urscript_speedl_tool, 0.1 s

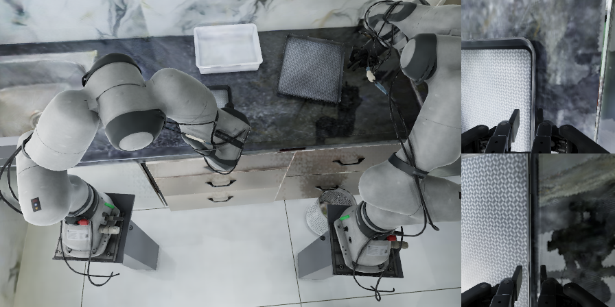R 535 1064 930, -37 93 5, 91 38 -19, 26. L -68 1090 651, -3 89 45, 10 45 -89, 26. Camera 1125, 1 90 44, 100 -1 0

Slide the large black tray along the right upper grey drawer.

speedl(in_tool([0.001, -0.001, 0.053, 0.02, -0.03, -0.01]), a=5) # right
rq_move(180) # right
speedl(in_tool([0.015, -0.023, -0.139, -0.05, 0.33, -0.16]), a=5) # left
rq_move(180) # left
